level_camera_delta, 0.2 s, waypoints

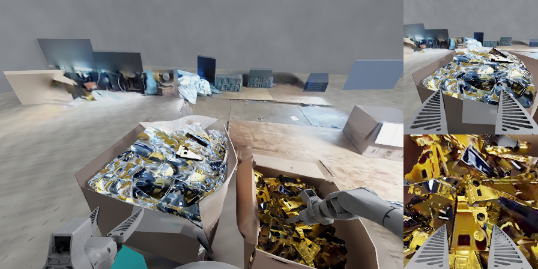R 491 785 497, 2 91 41, 99 -8 13, 96. L -241 443 303, -2 35 94, 100 1 1, 119. Base. Camera 1073, 0 50 86, 100 -1 0

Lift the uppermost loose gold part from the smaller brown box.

R500500500500501500499 L500500500 B500500500
